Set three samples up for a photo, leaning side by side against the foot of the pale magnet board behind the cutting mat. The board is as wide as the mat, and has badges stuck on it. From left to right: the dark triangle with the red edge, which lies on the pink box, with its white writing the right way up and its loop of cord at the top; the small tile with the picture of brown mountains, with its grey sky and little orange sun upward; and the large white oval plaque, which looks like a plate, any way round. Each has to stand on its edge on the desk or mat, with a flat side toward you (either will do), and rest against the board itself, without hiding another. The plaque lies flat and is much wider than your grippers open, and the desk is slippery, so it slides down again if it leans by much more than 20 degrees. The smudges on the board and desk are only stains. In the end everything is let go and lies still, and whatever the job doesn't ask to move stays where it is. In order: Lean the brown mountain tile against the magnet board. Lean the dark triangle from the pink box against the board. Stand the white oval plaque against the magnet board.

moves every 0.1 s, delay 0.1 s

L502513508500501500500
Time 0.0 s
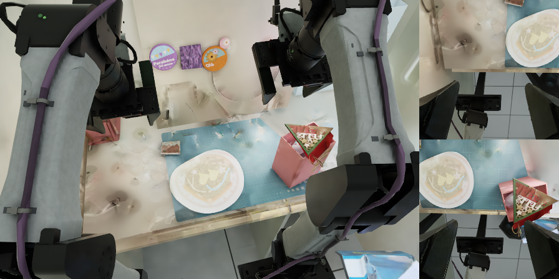C552 R539601360488589545597501524087 L459602341491589544598500521087

L504525516500502500500
L506535522500503500500
L506524521502503500500
L507523525504504500500
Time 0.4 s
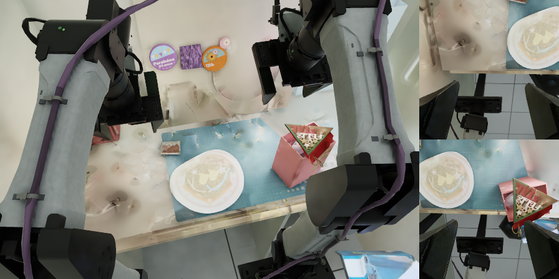C552 R539601360488589545597501524087 L460612344491591540598501520087

L507526528504504500500
L508535530502505500500
L507528526502504500500
L508528528503504499500
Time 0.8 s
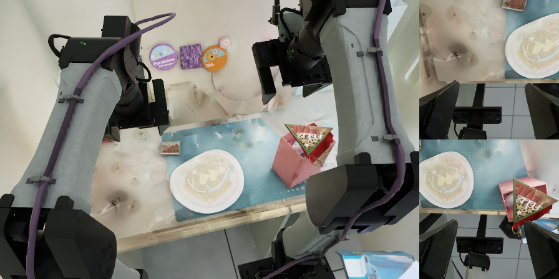C552 R539601360488589545597501524087 L461621350492591540598501517087

L509529529503505499500
L510535530502505499500
L509530525502505499500
L510530525502505499500
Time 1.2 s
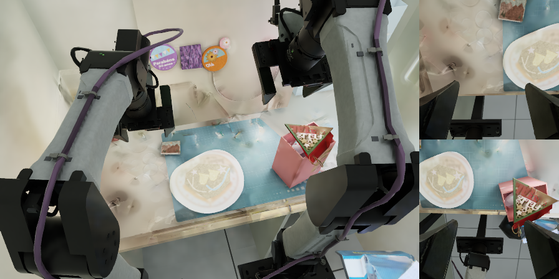C552 R539601360488589545597501524087 L462632357493591540599502515087

L510530527503505498500
L511536530502505498500
L510531524501505498500
L511531524501505499500
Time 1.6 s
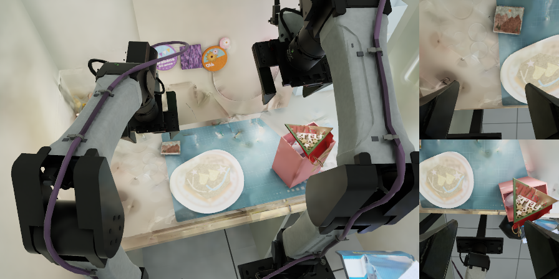C552 R539601360488589545597501524087 L464642363494591540599501512087

L511531526502505499500
L512536528502506499500
L510533522501505498500
L509528519501505498500
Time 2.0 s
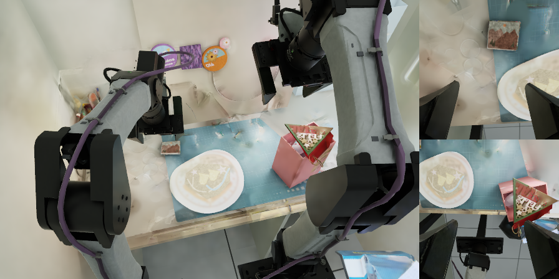C552 R539601360488589545597501524087 L466652370495591541600501509087

L509522518502504498500
L509521517501504499500
L508521514500504499500
L508518511500504499500
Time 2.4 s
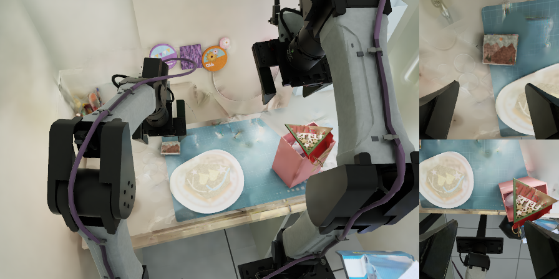C552 R539601360488589545597501524087 L467658374496591541600501507087

L507513510501503499500
L507511510501503498500
L507512508500503498500
L507513507499503499500
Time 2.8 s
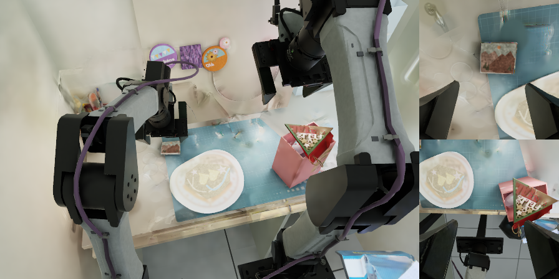C552 R539601360488589545597501524087 L467661376497591542600500506087

L507512507499503499500
L507509507500503499500
L507505507501503499500
L506502506501502499500
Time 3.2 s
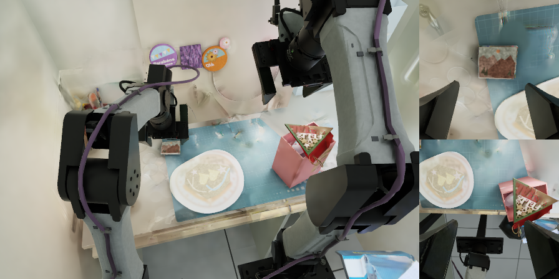C552 R539601360488589545597501524087 L467663377497591541600501505087

L506501505
L506502504
L506502504
L505501504
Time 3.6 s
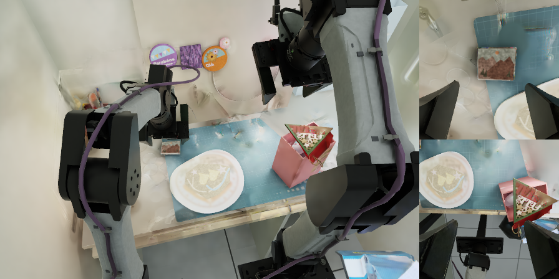C552 R539601360488589545597501524087 L468664377498591541600501505087

L503499504
L501497504
L501497503
L500499502
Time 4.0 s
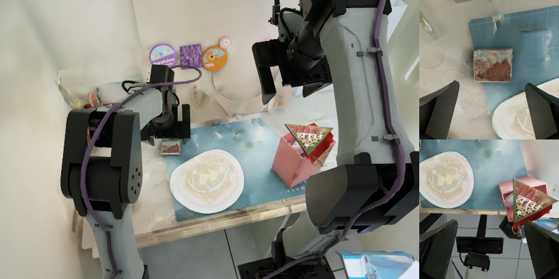C552 R539601360488589545597501524087 L469664378499591541600500504087

hold
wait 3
L500507500498500500495
L500513501497499500495
L500517501496499499500
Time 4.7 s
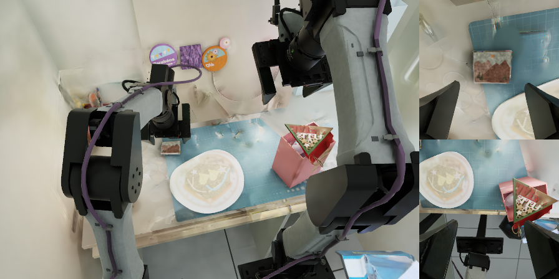C552 R539601360488589545597501524087 L469665379499591540600500504083

L500513500497499499500
L500509501498498499495
L499506502499498499495
L499507502499498500500
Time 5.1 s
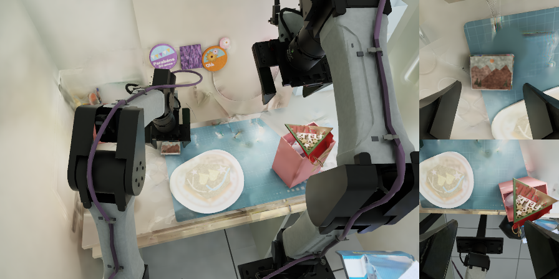C552 R539601360488589545597501524087 L469669379499593537600500503078

L499510501498498500500
L498510500497497500500
L498510501497497499500
L498506500498497499500
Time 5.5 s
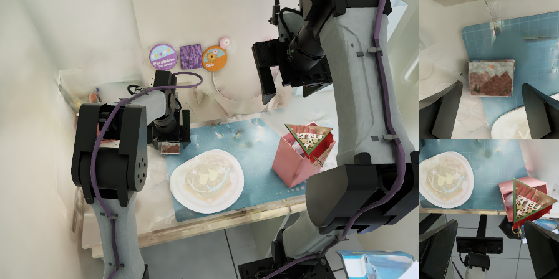C552 R539601360488589545597501524087 L469672380499593536600500503078

L499503498499497499500
L499501497
L499501497
L498501497
L498501497
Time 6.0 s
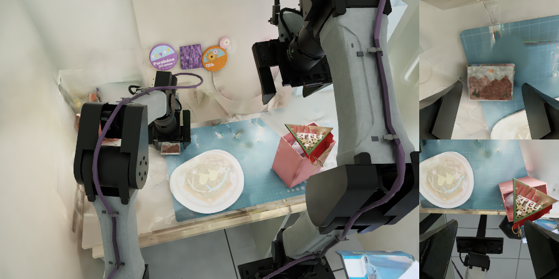C552 R539601360488589545597501524087 L470673380499594535600500504078

L499501497
L499501497
L500501497
L499501497
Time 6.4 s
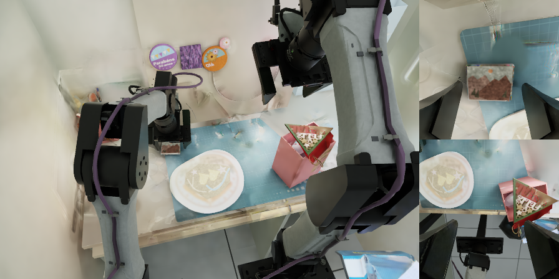C552 R539601360488589545597501524087 L470673380499594535600499505078

L500501497
L499501497
L500501497
L500501497
hold
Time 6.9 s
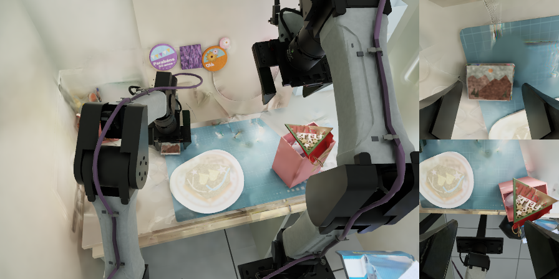C552 R539601360488589545597501524087 L470674379499594535600499506078

hold
hold
L500499499500500501460
L500499499500500501460
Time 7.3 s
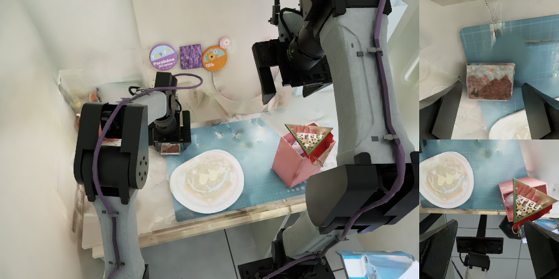C552 R539601360488589545597501524087 L470674379500594535600498505063

L498499499500500501460
L497499500500500501460
L498499500500500501460
L499499499500500501460
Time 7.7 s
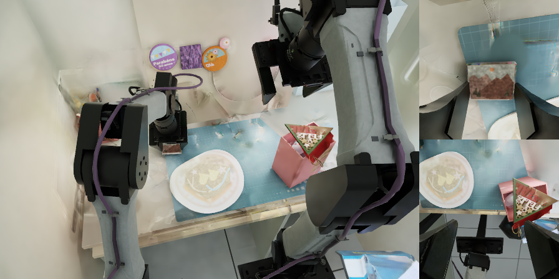C552 R539601360488589545597501524087 L470674379500594535600498505057

hold
L498499500
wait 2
L499492499
L499485498
L501475500507499502490
L503465504514498502490
L505459509521498502490
L510457520527497502490
